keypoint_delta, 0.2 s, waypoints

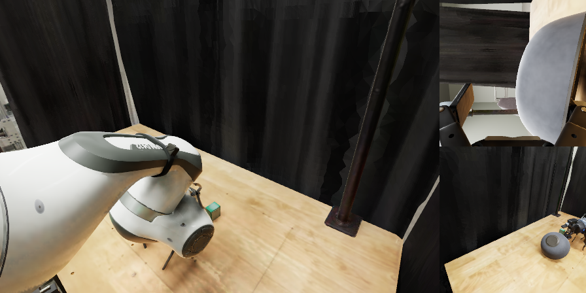R -228 355 541, -54 7 84, 7 100 -4, 84. Camera 489, -1 49 87, 100 2 0

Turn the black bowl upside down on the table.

R495497493490540507506543473
